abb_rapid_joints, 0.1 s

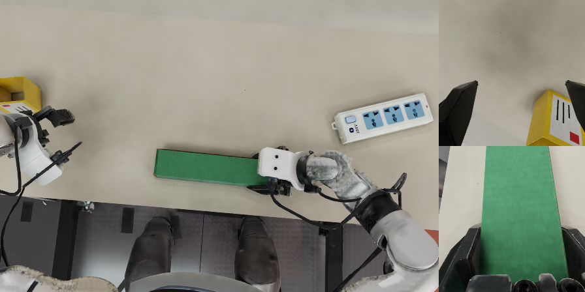R joints -64 -60 91 8 51 -9 42, 251 -62 15, -4 74 -67, 100 4 -1, 51. L joints -32 86 -22 26 30 -63 -47, 271 309 76, 35 -12 -93, -54 79 -31, 76. Camera 132 -12 852, 19 3 -98, 14 -99 0
T_ROB_R: MoveAbsJ [-64.3,-60.2,90.7,8.0,51.1,-9.2,42.1], vmax, fine, tool0;
T_ROB_R: g_MoveTo 50.7;
T_ROB_L: MoveAbsJ [-31.5,85.7,-22.3,26.0,30.3,-63.3,-46.8], vmax, fine, tool0;
T_ROB_L: g_MoveTo 76.3;

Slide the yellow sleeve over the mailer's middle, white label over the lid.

T_ROB_R: MoveAbsJ [-64.3,-60.3,90.7,7.8,51.0,-9.3,42.0], vmax, fine, tool0;
T_ROB_R: g_MoveTo 38.4;
T_ROB_L: MoveAbsJ [-24.2,89.5,-15.2,21.2,50.5,-62.3,-28.6], vmax, fine, tool0;
T_ROB_L: g_MoveTo 81.8;
